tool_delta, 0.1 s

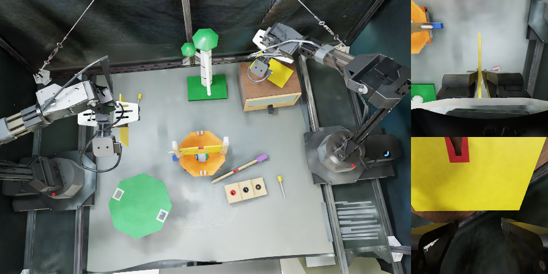R 241 902 580, 21 94 28, -81 0 59, 61. L -251 765 268, -2 100 1, -100 -2 -8, 4. Camera 1019, -1 96 28, 100 1 0

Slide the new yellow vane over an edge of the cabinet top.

R507502497499501498501 L500500500500500500496
